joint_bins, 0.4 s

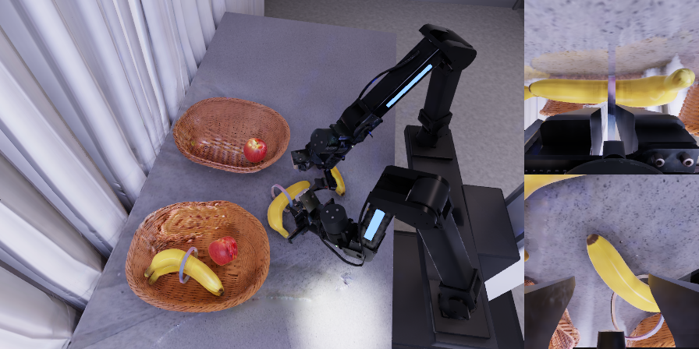R joints 31 105 58 -19 7 13, 347 -63 74, 40 12 -91, -28 96 0, 71. L joints -26 127 36 67 13 6, 386 26 46, 70 -58 -42, 64 77 0, 9. Camera 407 532 958, 7 -55 -83, -99 -13 0

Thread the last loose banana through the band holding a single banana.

140 123 122 115 153 196 221 128 128 128 128 128 128 0
